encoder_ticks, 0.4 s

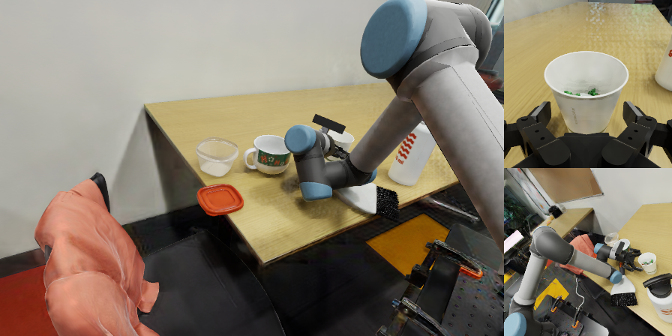R joints -207 -29 99 -204 -144 40, 577 -366 66, 0 -91 -42, -100 0 0, 85. Camera 254 526 530, 49 -68 -54, -75 -64 13
-306,1714,3173,-271,407,2498,85

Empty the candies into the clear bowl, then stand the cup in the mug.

-326,1736,3150,-290,423,2473,85
